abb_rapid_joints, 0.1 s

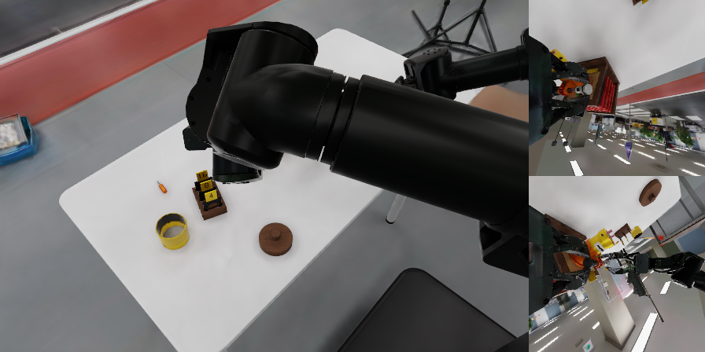R joints -32 -43 60 -76 19 -27 -13, 536 -62 163, 64 76 -8, 41 -25 88, 28. L joints 76 153 30 -84 -159 7 -26, 602 53 164, 58 -67 -47, 38 -28 88, 28. Camera 73 535 789, 45 -44 -77, -70 -71 0
T_ROB_R: MoveAbsJ [-32.3,-42.5,59.5,-75.9,19.3,-26.9,-13.0], vmax, fine, tool0;
T_ROB_R: g_MoveTo 27.8;
T_ROB_L: MoveAbsJ [76.2,153.0,30.0,-83.7,-159.1,6.5,-26.1], vmax, fine, tool0;
T_ROB_L: g_MoveTo 27.7;

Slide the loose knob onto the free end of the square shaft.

T_ROB_R: g_MoveTo 0.0;
T_ROB_L: MoveAbsJ [76.1,153.1,29.9,-83.9,-158.9,6.3,-26.1], vmax, fine, tool0;
T_ROB_L: g_MoveTo 0.0;
